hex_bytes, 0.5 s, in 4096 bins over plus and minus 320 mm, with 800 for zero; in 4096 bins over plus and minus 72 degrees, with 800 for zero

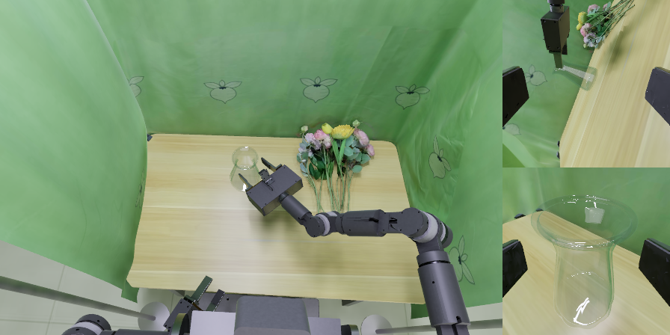R 19 1085 509, -56 36 75, 79 -4 61, 86. L -99 1122 140, 51 8 86, 34 90 -28, 86. Camera 1246, 1 90 43, 100 -1 0

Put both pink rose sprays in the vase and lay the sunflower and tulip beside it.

70B9AC80880D69C558017800800800800800800000
